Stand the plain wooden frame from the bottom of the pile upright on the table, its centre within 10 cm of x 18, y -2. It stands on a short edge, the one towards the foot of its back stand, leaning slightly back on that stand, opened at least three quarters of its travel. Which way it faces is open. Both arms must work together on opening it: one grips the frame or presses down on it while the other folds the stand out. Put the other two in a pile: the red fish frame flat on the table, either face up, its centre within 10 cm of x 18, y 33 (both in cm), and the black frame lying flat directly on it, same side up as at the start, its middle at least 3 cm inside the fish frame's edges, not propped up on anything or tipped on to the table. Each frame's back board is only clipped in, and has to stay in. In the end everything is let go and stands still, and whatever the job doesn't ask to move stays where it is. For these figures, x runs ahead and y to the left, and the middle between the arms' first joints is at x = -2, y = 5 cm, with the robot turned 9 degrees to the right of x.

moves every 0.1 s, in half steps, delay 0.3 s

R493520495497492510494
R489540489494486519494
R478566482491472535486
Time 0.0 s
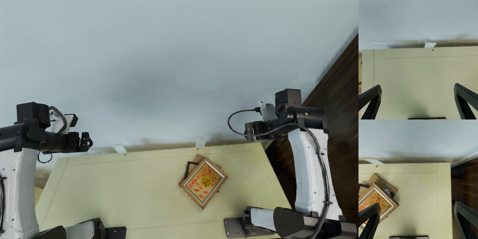C550 R579631345497589546600499508098 L403628333496589546600501506098

R466578477494460549488
R453582472497452558483
R445578473500448562488
R444576479504446564484
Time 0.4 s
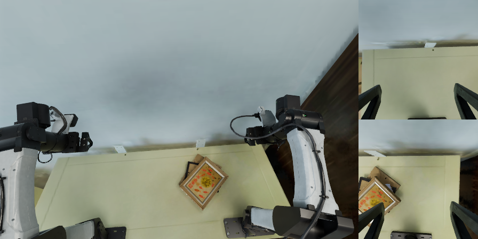C550 R580641342486592537599511512085 L403628333496589546600501506098

R448582483502448566489
R450584481502450566484
R454580480504452566488
R456580482506452566483
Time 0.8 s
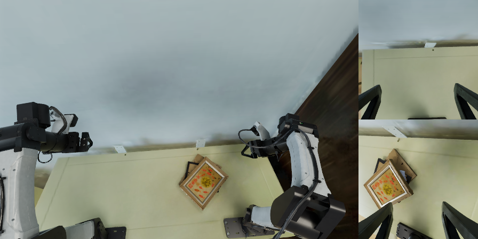C550 R575659336452585522586541529063 L403628333496589546600501506098

R462582483508456566488
R469568487511464557489
R475552490514472547494
R486522501517484531500
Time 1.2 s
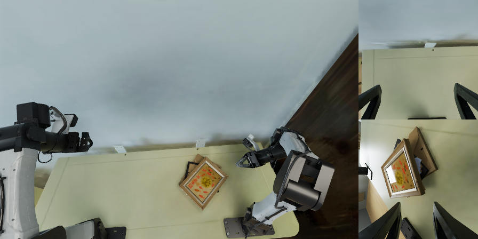C550 R568678330420560495554574540038 L403628333496589546600501506098

R492504505516494519500
R495494509513500509500
R497494510509502507500
R497494508507504505500
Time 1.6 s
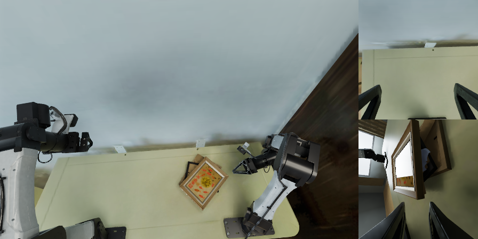C550 R565686328412545485534582546033 L403628333496589546600501506098

R497494508505504506500
R497494506502504504500
R498496504
hold
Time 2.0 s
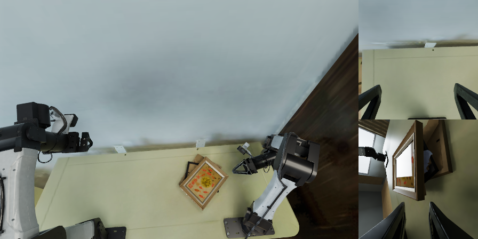C550 R565685329411544486532580550033 L403628333496589546600501506098

hold
hold
hold
R494508497500502502500
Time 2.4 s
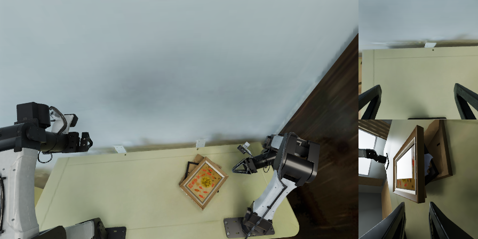C550 R565685329411543488532580550033 L403628333496589546600501506098

R486516495
R471530491500502504500
R461538488498502504500
R455534488496502504500
R455526490494502505500
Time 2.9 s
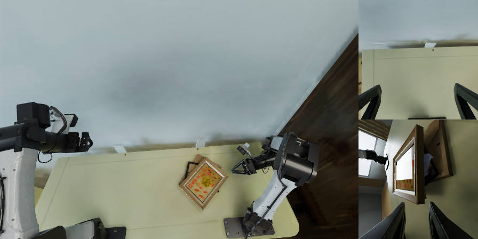C550 R564687329410542489532580551033 L403628333496589546600501506098

R457520494494504503500
R457516496494504503500
R464510497494504501500
R470504499494502501500
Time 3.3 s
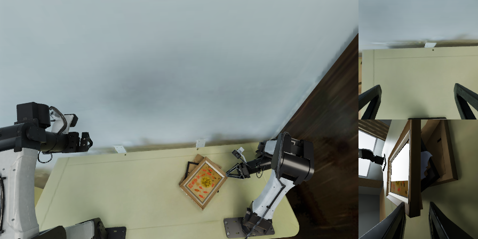C550 R558692327409541490531580552033 L403628333496589546600501506098

R482500500
R490498501
R494498503
R494498503
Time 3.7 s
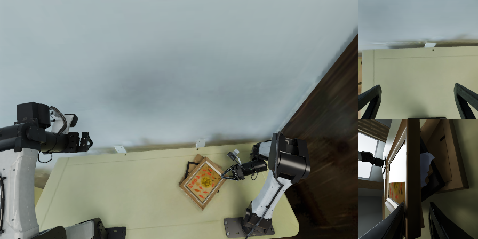C550 R552695326409540490530582549033 L403628333496589546600501506098

R494498501502500498467
R494496501502500498467
R498500500506498495479
R500502500506496495479
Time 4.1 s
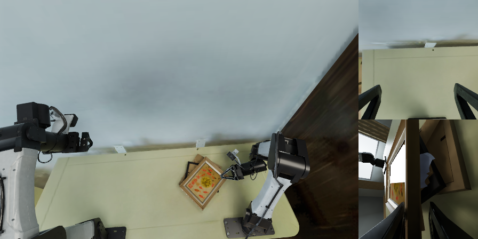C550 R552694326408539490530583547027 L403628333496589546600501506098

R502494500506496495479
R502486500
R504464500498496498490
R508448501490498499490
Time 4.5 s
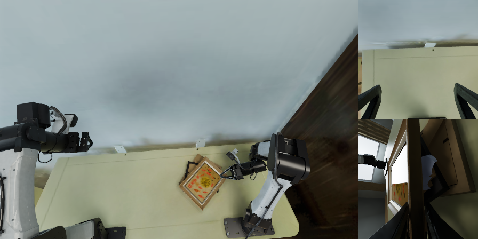C550 R551694326408539491531583547022 L403628333496589546600501506098

R513436507480498500480
R515426515474502500481
R514432517474504502482
R512440517478506502490
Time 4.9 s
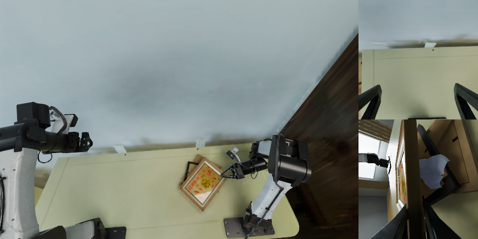C550 R551689325409539487530585544019 L403628333496589546600501506098

R507460513486506503490
R505474514492506503490
R503482512494508503490
R503482512496508502490
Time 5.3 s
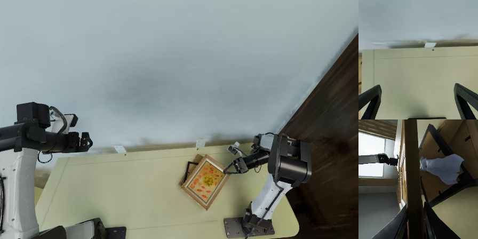C550 R553680325409537479529590533019 L403628333496589546600501506098

R503482512496508502490
R503482512496508504490
R501484512498508504490
R501490510500506502490
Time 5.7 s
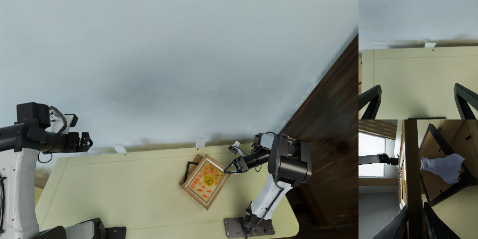C550 R553679325410537479530590532019 L403628333496589546600501506098

R499492508
R501494506
R500496504
hold
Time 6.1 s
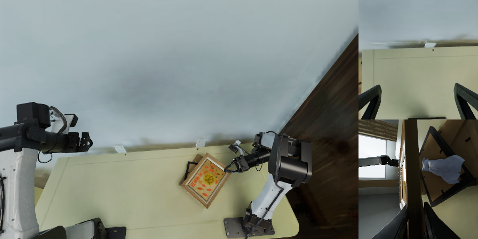C550 R553678326409536480530591530019 L403628333496589546600501506098

hold
hold
hold
R475506510500510500490
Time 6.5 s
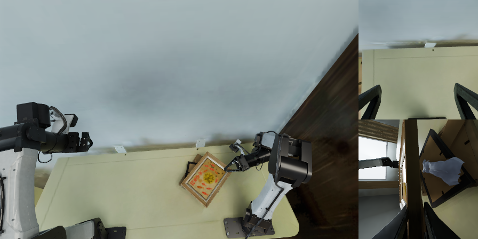C550 R553677327409536481530591530019 L403628333496589546600501506098

R452510523500518500490
R413506514496522504490
R383498495483522510490
R378490483475520510490
R388484478467520511490
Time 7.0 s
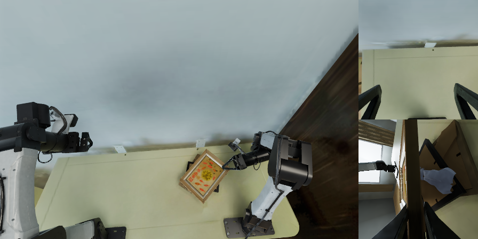C550 R550680331409540488534587536019 L403628333496589546600501506098

R395484474463522511490
R401488471461524508490
R402490465455524508490
R404498463452524506490
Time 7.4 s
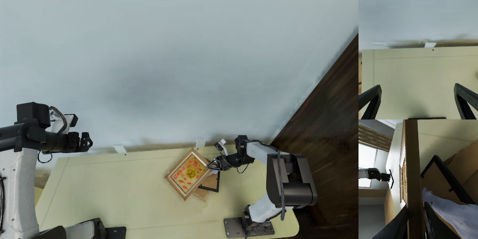C550 R532680332409542497536582544019 L403628333496589546600501506098

R400510461452526502490
R394520464456528500490
R391528468459530496490
R393538478465532491490
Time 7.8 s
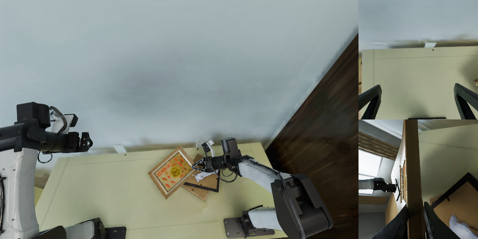C550 R514676329406535503533584543019 L403628333496589546600501506098

R392550486471532487490
R391552496479534486490
R384536505489534489490
R373514516499534494490
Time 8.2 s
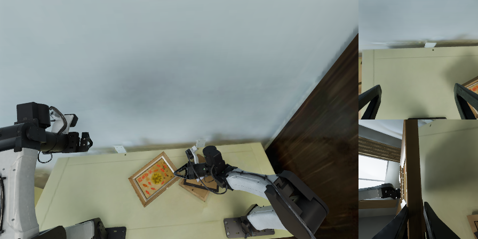C550 R494676320406533502532590530019 L403628333496589546600501506098

R369504518504534498490
R371508516504532498490
R369502516506530501490
R365492515511528507490
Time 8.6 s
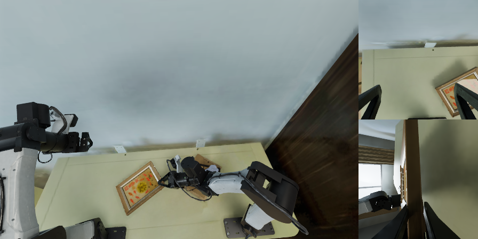C550 R475684313409542504542589520019 L403628333496589546600501506098

R397508514511522509490
R431530512511516509490
R469546515508512501490
R485550515506512495490
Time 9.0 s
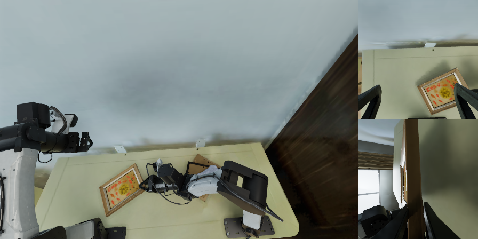C550 R454686311410543509544588518019 L403628333496589546600501506098

R488522517506512501490
R492520517506512499490
R493518515506510499490
R493518515508510499490
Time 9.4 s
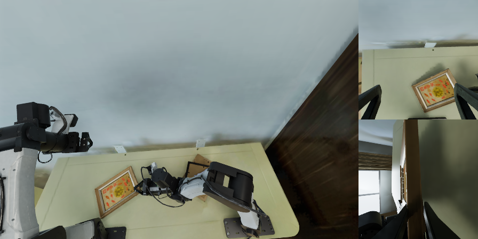C550 R449691310410543510544588518019 L403628333496589546600501506098

R493518515506510499490
R493518515506512499490
R495514514506510497490
R499512514504510496490
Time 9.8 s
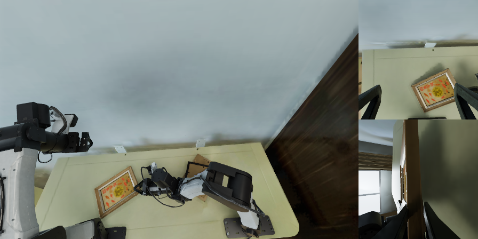C550 R449691310410542510543589518019 L403628333496589546600501506098

R503512512504508496490
R505512510502506496490
R505512508
R505510506
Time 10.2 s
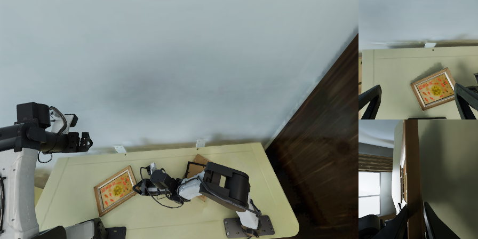C550 R448692311410541513543588519019 L403628333496589546600501506098

R504510502
R504510500
R504510500
R504510500
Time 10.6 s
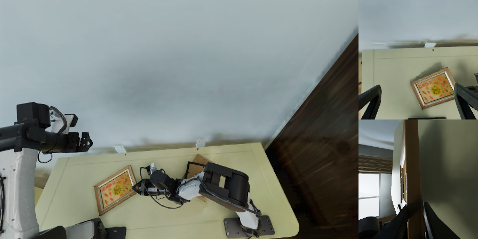C550 R447692311410541515543588519019 L403628333496589546600501506098

R504510500
R504508500
R504508500
R504508500
R504508500
R504508500
R504506500
R504506500
R502506500
R502506500
R502506500
R502504500
R502504500
R502504500
R502504500
R502504500
R502504500
R502504500
R502504500
R502512498505500491490
R502520496510500483490
R504522496514500477514
R506518499516500476507
R523508506513500485510 L522508500500506500500
R517466514510496503500 L546516500500512500500
R534440515506494503500 L580530497500520502495
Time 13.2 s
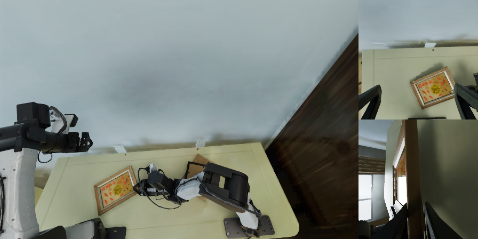C550 R449697311415550517553582520024 L403628333496589546600501506098

R548414524504494504500 L602532495502524502495
R563392524502496504500 L612536492502526502494
R566372520503494508500 L612538492500524502500
R576372515505492508500 L608542494500522502495
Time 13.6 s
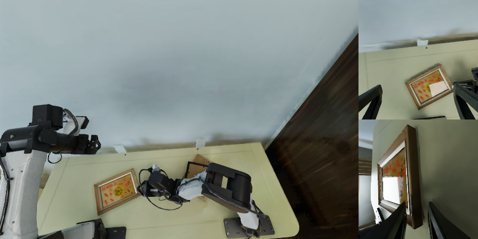C550 R455699313421558520561576522030 L413633333501589545600501495095

R588386514504492504500 L608542494500522502500
R601412511502492498500 L606540494500520502494
R603424508502492496500 L608540494500522502500
R599424509504492498507 L608546498498522504495
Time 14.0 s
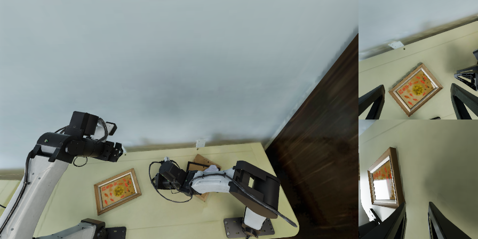C550 R473692319431569523573567516031 L434640332510590543597501474088

R597426511504492498507 L610550500496522504500
R598428513504492498506 L610550500496522504495
R598434515506492495500 L610550500498524504500
R596434517508490495500 L610550498498526504495
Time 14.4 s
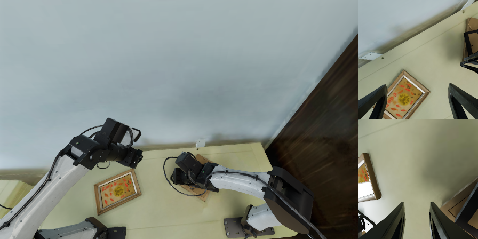C550 R497689321447582522585553510035 L455646331518589541590502457082

R592434522510490497500 L612550496499526506500
R589432530512490497505 L614548495498528504494
R588428536514490499505 L619540501500528502500
R588426544518490496505 L623526505504530500495
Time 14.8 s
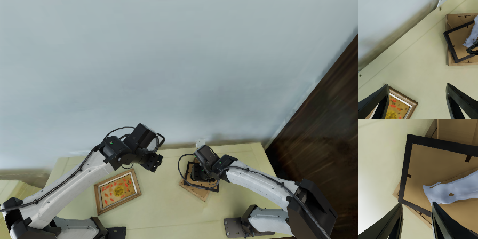C550 R521687322465592518593535503039 L475655331523590536581503442076

R591430548522490494500 L629520504506532497500
R595434549523488492500 L631522502504536498495
R603438551523490486500 L633526502504536498500
R607440552523490484506 L633528500502538498495
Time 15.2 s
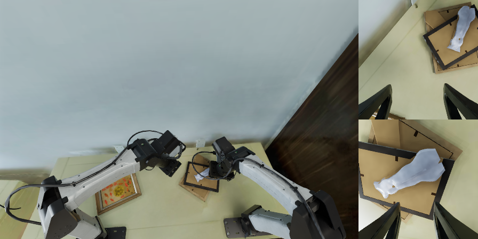C550 R543685323479597511598521497045 L493665330525592530571504430069

R611444554522490480506 L634526498502540496500
R595452549520490482506 L618520497502536496500
R578458545519488484500 L598514495502530496500
R540460538519488492500 L564502496502520496500
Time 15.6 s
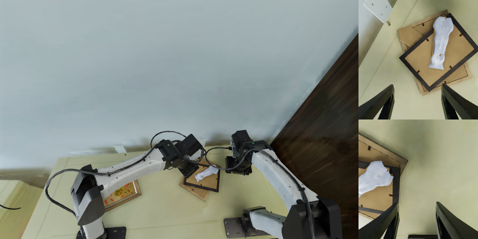C550 R564681327492599511599509494050 L513672330528593525558505419063

R511460535520490500500 L536494497502514496500
R495462533520492504500 L520488498502508496500
R491462533521496508500 L516488499502506496500
R489462531521496508500 L516490499502506496500
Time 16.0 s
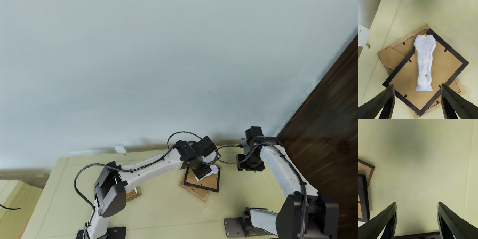C550 R577680329503600509600498497054 L526676330531593521547504412062

R487462531523498508500 L516490499502506496500
R488468525519498508500 L512492497
R488476517515498509500 L508498497
R491484513511498507500 L506502497
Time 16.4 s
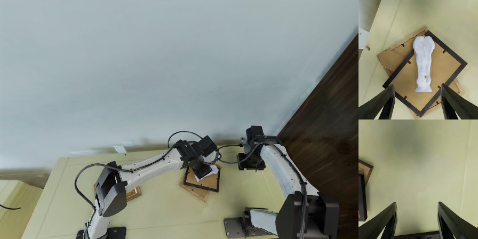C550 R578679330504599511600496499054 L527676330532592521546504411062

R493492507506500503500
R496498502
hold
hold
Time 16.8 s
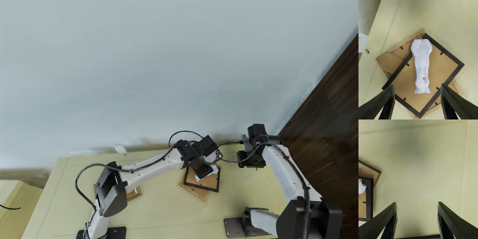C550 R577676332501599517600499499054 L528675330533592521544504410062

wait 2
L502512500
L502526500
L499554494
L491584487495498507500
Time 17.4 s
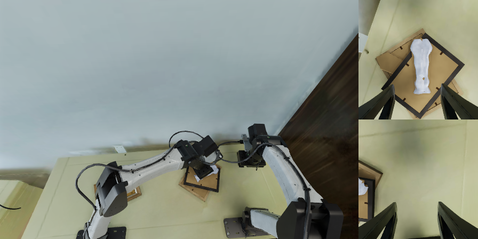C550 R577676333500598518600500499054 L529675330534592521544504410062

L484600483493498509500
L482602484493496509500
L483590486493496509500
L483574486493496509500
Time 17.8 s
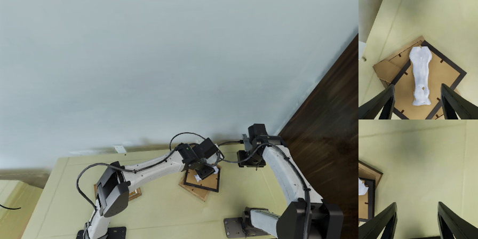C550 R577676333500598519600500499054 L532680330538589523544505410062

L483560490495496509500
L483554492495496507500
L481544492495494507500
L479538490493494509500
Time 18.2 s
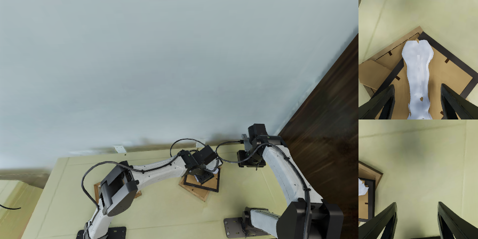C550 R577676333500598519600500499054 L532690330538590523543505410062

L479530492495494509500
L481526492495496507500
L481524492495496507500
L481526492495496507500
